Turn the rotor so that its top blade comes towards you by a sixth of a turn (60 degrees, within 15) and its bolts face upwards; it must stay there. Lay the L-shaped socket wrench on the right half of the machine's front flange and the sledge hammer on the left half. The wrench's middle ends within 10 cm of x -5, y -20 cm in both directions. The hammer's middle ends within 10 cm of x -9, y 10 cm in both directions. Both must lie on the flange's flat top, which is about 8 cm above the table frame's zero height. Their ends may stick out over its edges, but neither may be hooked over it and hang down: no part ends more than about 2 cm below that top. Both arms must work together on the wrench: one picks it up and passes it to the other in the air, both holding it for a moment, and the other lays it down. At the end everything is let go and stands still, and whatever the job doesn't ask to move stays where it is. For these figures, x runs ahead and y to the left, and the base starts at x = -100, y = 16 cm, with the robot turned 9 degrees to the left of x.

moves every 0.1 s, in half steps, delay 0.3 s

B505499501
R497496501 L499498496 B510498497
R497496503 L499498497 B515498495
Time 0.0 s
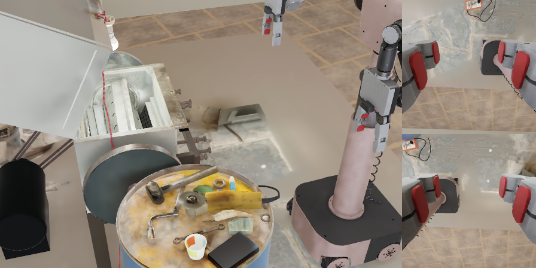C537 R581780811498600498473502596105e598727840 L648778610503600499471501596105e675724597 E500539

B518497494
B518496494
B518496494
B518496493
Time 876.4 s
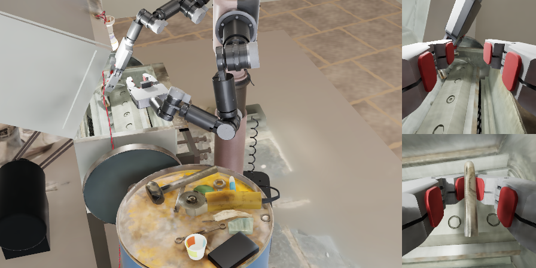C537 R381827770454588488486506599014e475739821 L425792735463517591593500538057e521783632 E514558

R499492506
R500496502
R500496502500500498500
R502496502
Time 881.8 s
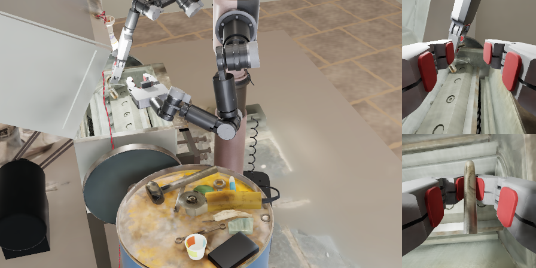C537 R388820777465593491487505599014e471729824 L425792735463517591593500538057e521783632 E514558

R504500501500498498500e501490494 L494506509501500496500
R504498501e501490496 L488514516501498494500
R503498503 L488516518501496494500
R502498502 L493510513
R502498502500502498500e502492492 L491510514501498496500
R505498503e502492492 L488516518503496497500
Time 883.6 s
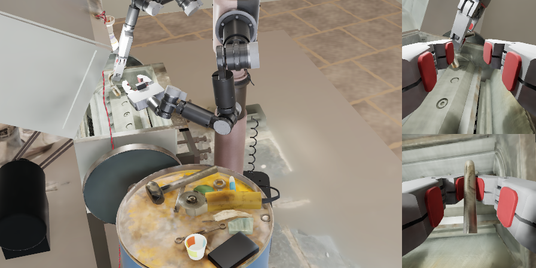C537 R391817779469595492487504599014e470728825 L417802746458519589588486545057e519785643 E514558

R507496504 L490516520501496494500
R505498503500500498500 L493512513
R504498501e501488494 L491512512501498496500
R505496503500500498500 L488514518501496494500
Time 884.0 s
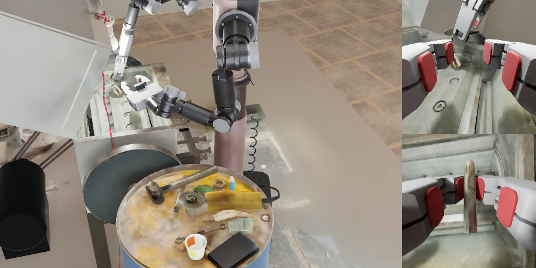C537 R392816779470595492487504599014e470727825 L414805750457520588587483547057e518786647 E514558

R505494503 L488514520501496494500
R503496503 L491510512
R505498503500500498500 L491510512502498498500
R507498504e501490494 L488516516503496497500
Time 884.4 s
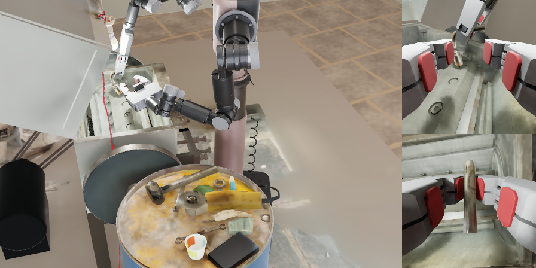C537 R394816780471595493487504599014e470726826 L412808753455521587585479549057e517786650 E514558

R505496505501500496500 L488518520501496494500
R503498503e501490494 L493510515
R503496503 L493508513501498496500
R506496501 L489514514501498494500
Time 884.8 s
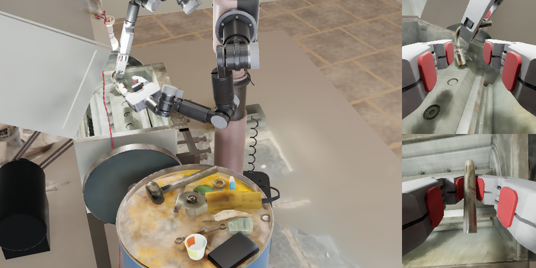C537 R395815781472596493487504599014e469726826 L410811756454521586583476550057e516786654 E514558

R505498503 L488514516501498496500
R503500503 L489512514501498496500
R504498501500500498500e501490496 L493510513501498496500
R504498501e501486494 L491508512500498498500
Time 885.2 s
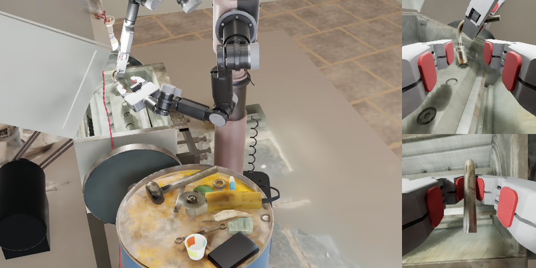C537 R395813781473596493487504599014e469725826 L408813759453522585581473552057e514785657 E514558

R502498502 L494510511503498497500
R502500502 L494508509
R503500503 L494508509500498498500
R504500501500500498500e501492494 L494506509
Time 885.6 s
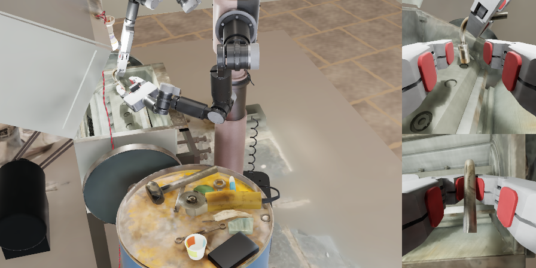C537 R396813782474596493487504599014e469724826 L406816762452523585580470553057e513785659 E514558

Re502490492 L496506507
L497506505500498498500
R502500500 L497506505
L497504505
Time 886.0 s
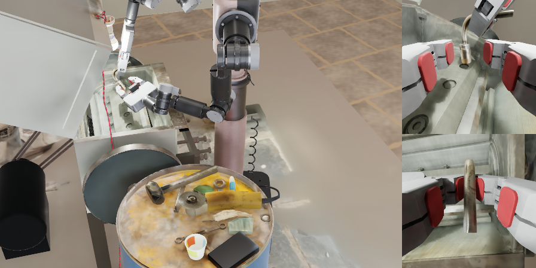C537 R396813783475597494488503599014e469724826 L405817763452523584579469553057e512784661 E514558

L497504505500500498500
R502500502 L497504503
L497504503e494502491
L497504503
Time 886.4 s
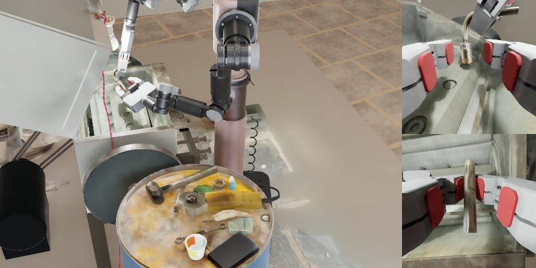C537 R397813782475597493487504599014e469724826 L404818764451523584578468554057e512784662 E514558

R500500500 L499504504500500498500
L497504503
R502498500 L497504503
L497504503
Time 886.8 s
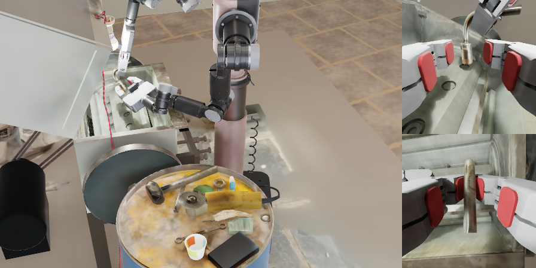C537 R397813782475597493487503599014e469724826 L403819765451523584577467554057e510784661 E514558

L497504503500498500500
Re501492494 L499504504
Re501492496 L499502504e496502491
R500500502 L497504503500500498500e494502491
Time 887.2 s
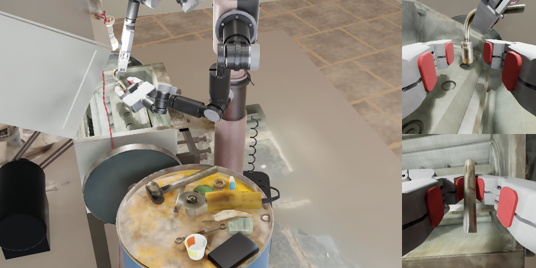C537 R397812782475597493487504599014e469724827 L403819766451524584577467554057e510783661 E514558

L500506502
R502500500e502494492 L500502502
Re502494492
R502498498e499488494 L498496500e506512501
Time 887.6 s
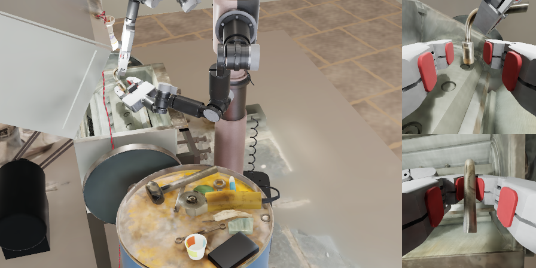C537 R397812782475597493487503599014e469723827 L402820767450524584576466555057e509783661 E514558

Re499496494 Le507522504
R497508503e502502490
R502504498e502496490
R502494498e500486492 L502492500e509512504
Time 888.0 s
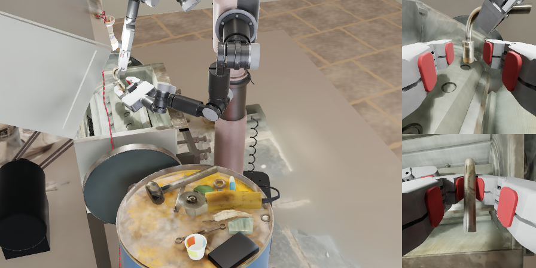C537 R397812782475597493487504599014e469723827 L401820767450524583576466555057e508782661 E514558

Le509522504
R498506502e502500492 L500508500
Re502494490
R504496501 L500492500e509514504
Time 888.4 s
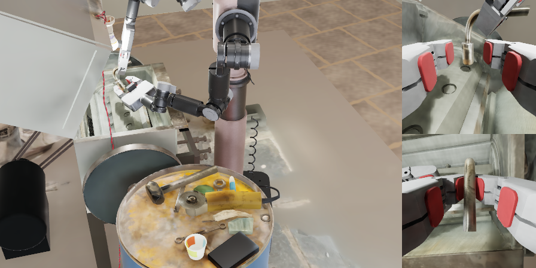C537 R397811782475597493487504599014e469723827 L401819767450524583576466555057e508782661 E514558

L498496500e509522506
R498506500e501496494 L498506500
Re501490494
R502494500e500486492 L500492500e509514504
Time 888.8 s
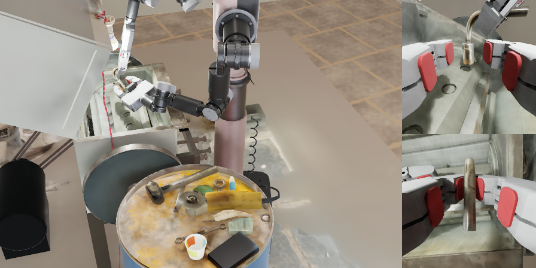C537 R397812783475597494488503599014e469723827 L401819767450523583576466555057e508782661 E514558

Re500492492 Le509522504
R498506502e502498490 L500510500
Re502492490
R502494498e500486492 L500490500e509514504
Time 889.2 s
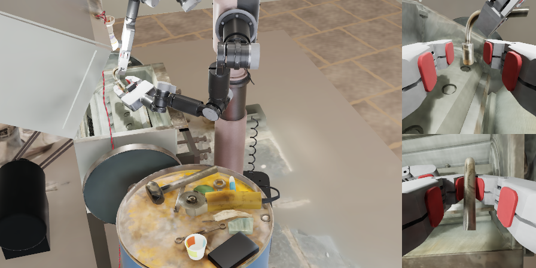C537 R397812782475597493487504599014e469723827 L401819767450523583576466555057e508782661 E514558

Re500492492 Le511524506
R496504499e502500492 L500510500
Re502494492
Re502490492
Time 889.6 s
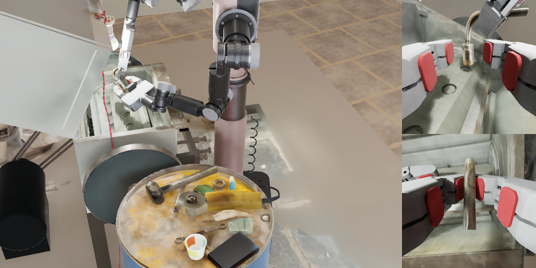C537 R397812782475597493487504599014e469723827 L401819767450523583576466555057e508782661 E514558

Re502490492 L500496500
Re502492492
Re502492492
Re502492492
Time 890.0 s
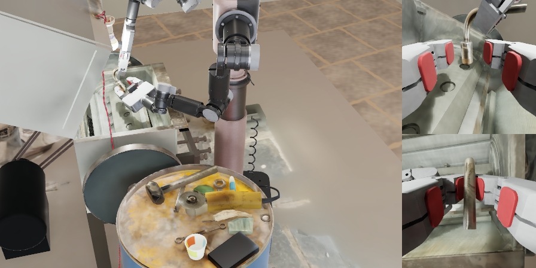C537 R397813783475597493487504599014e469724827 L402820767451524584576466555057e508783661 E514558

Re502494492
Re502494492
Re502494492
Re502494492
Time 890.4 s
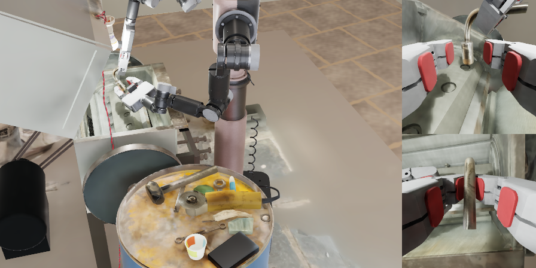C537 R397812782475597493487504599014e469724827 L402820767450524584576466555057e508783661 E514558

Re501492494 L494504509
Re502492492 L488508518500498498500
Re502494492 L487510522
Re502494492 L487506522
Re502494492 L488510520500500498500
Re502494492 L488510520e470490498
Re502494492 L488506520502500498500e470490496
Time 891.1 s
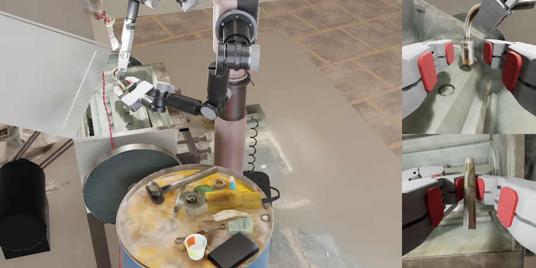C537 R397812783475597494487503599014e469723827 L400822770450524583575465555057e506782663 E514558

Re502494492 L492508519
Re502494492 L493506513
Re502494492 L492502510
Re502494492 L491504512
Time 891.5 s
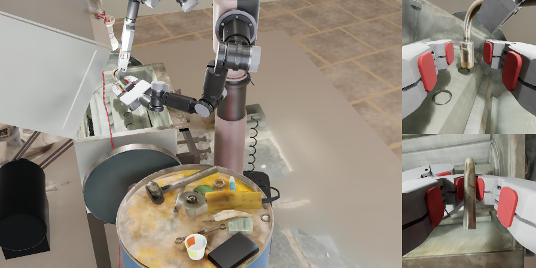C537 R397812782475597493487503599014e469723827 L398824775450524584575463555057e500779664 E514558

Re502494492 L491504512
Re502494492 L494502511
Re502494492 L497502505
Re502494492 L497502505e485496493
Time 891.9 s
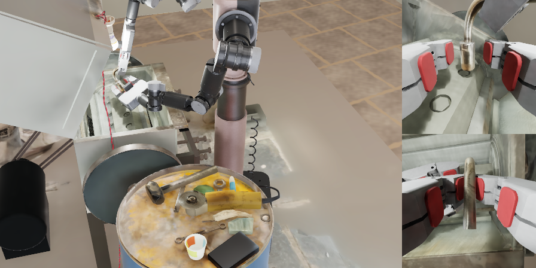C537 R397812782475597493487503599014e469723827 L396824777451524584575463555057e497778666 E514558

Re502494490 L494502507e481492494
Re502494492 L496504507
Re502494492 L494502507
Re502494490 L494502507
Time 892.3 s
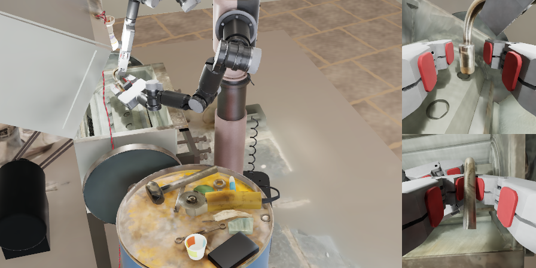C537 R397812782475597493487503599014e469723827 L395824779450523583575463555057e494776666 E514558

Re502494490 L496502507
Re502494492 L497500505
Re502494492 L497500503
Re502494490 L497502503
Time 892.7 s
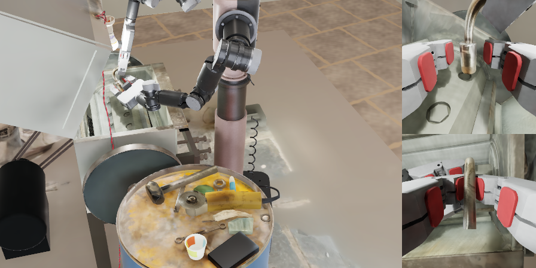C537 R397812782475597493487503599014e469723827 L394825780450524583575463555057e492774667 E514558

Re502494490 L497502503e489494496
Re502494492 L497502503e487494493
Re502494492 L497502503
Re502494490 L497500503
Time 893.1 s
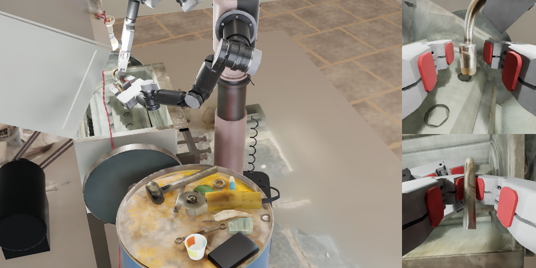C537 R397812782475597493487503599014e469723827 L393825782450524583575463555057e490773669 E514558

Re502494492 L498502502
Re502494492 L497502503
Re502494492 L497500505
Re502494490 L497500503
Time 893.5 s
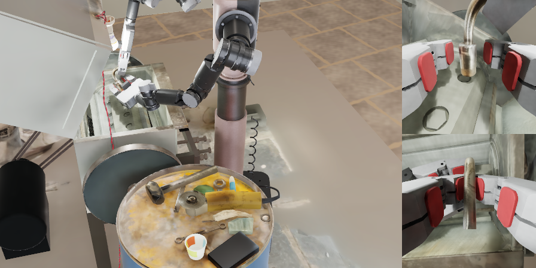C537 R397812783475597493487503599014e469723827 L393826782450524583575463555057e488771669 E514558

Re502494490 L497502503
Re502494492 L497502503
Re502494492 L497500503
Re502494490
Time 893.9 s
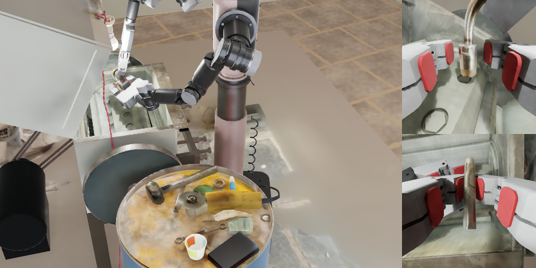C537 R397812783475597494487503599014e469723827 L392826783450524583575463555057e487769670 E514558

Re502494490
Re502494492
Re502494492
Re502494492
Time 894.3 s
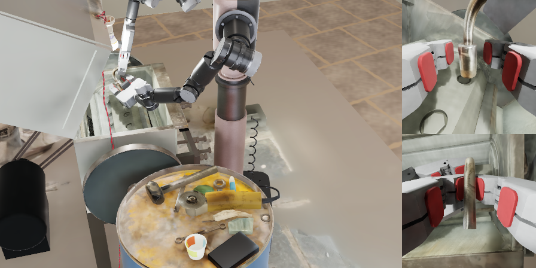C537 R397812783475597494487503599014e469723827 L392826783450524583575463555057e486768672 E514558

Re502494490
Re502494490
Re502494492
Re502494492
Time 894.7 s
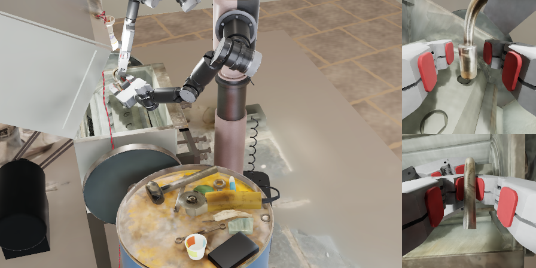C537 R397812782475597493487503599014e469723827 L392826783450524583575463555057e486767672 E514558

Re502494492
Re502494492
Re502494490
Re501492494 L500502500500500500491
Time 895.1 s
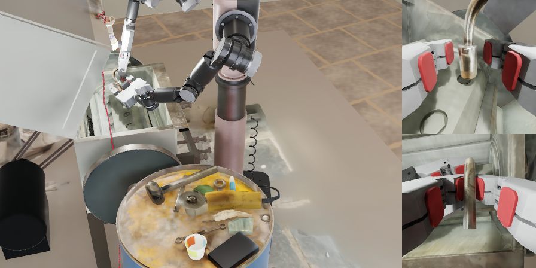C537 R397812782475597493487504599014e469723827 L392826783450524583575463555057e485767672 E514558

Re501492494 L500502500500500500491
Re502494492
Re502494492
Re502494492
Re502494492
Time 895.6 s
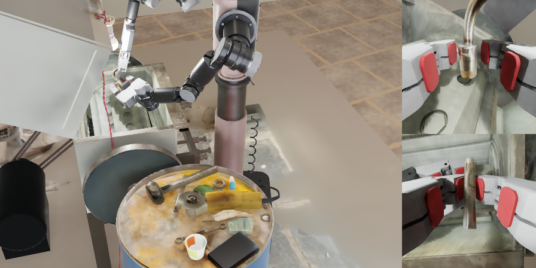C537 R397812782475597493487503599014e469723827 L392826783450524583575463555047e485767672 E514558

Re502494492
Re502494492
Re502494492
Re502494492
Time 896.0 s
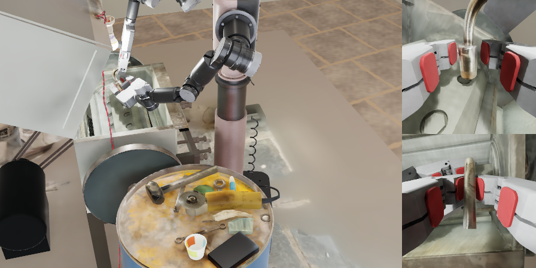C537 R397812782475597493487504599014e469723827 L392826783450524583575463555047e485767672 E514558

Re502494492
Re502494490 L500500500500500500492
Re502496490 L500500500500500500492
Re502494492
Re502494492
Re502496490
Re502494490
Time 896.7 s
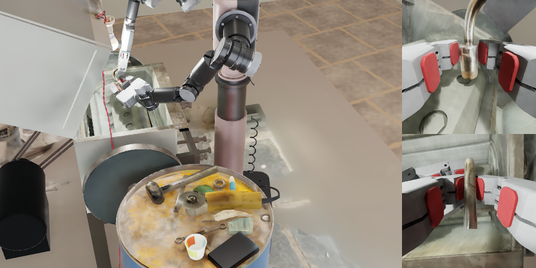C537 R397812783475597494487503599014e469723828 L392826784450524583575463555038e485767672 E514558

Re502494492
Re502494492 L500500500500500500496
Re502494492
Re502494490 L500502500500500500508
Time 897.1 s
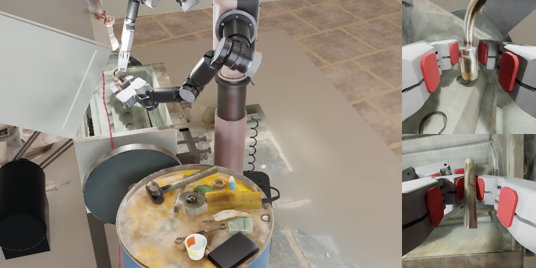C537 R397812783475597494487503599014e469723828 L392826784450524583575463555038e485767672 E514558

Re502496490
Re502494492
Re502494492
Re502494490
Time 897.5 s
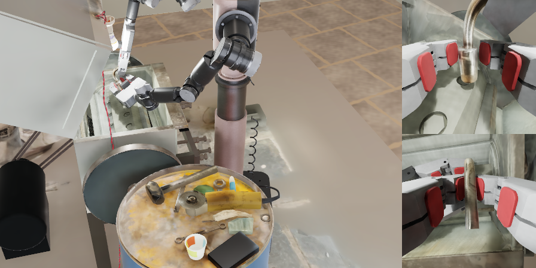C537 R397812783475597494487503599014e469723827 L392826784450524583575463555033e485767672 E514558

Re502494490
Re502494492
Re502494492
Re502496490
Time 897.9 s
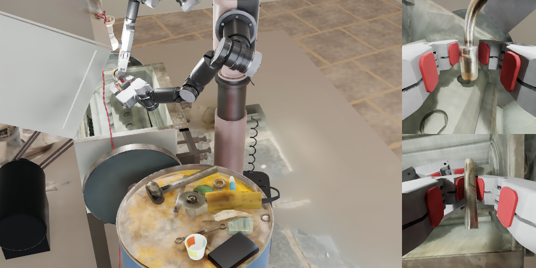C537 R397812783475597494487503599014e469723828 L392826783450524583575463555032e485767672 E514558

Re502494490
Re502494492 L500500500500500500496
Re502494492
Re502494492 L500502500500500500506
Re502494490
Re502494490
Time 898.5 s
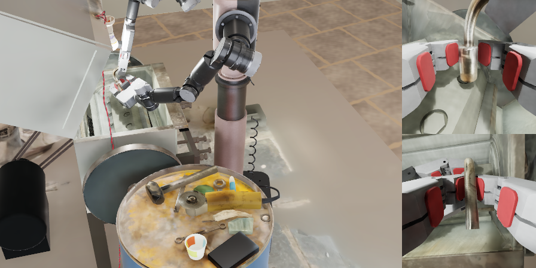C537 R397812782475597493487503599014e469723828 L392826783450524583574463555025e485767672 E514558

Re502494492
Re502494492 L500500500500500500496
Re502496490
Re502496490 L500502500498500500507
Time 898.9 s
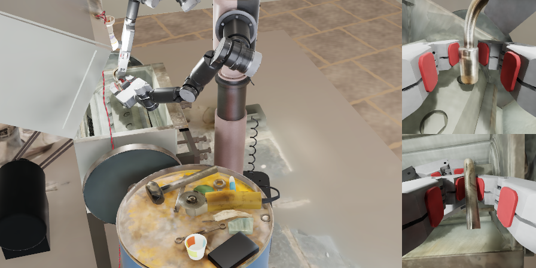C537 R397812782475597493487503599014e469723827 L392826783450524583575463555026e485767672 E514558

Re502494492
Re502494492
Re502494492
Re502494492
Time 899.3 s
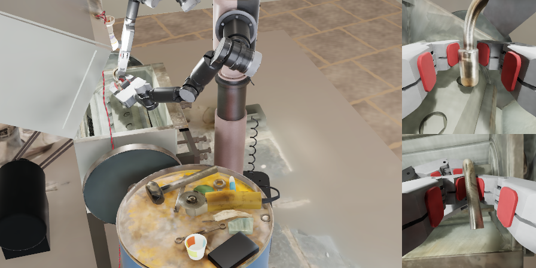C537 R397812783475597494487503599014e469723828 L392826784450524583574463555021e485767672 E514558

Re502496490 Le497496503
Re502496490 Le497496503
Re502492492
Re502492492
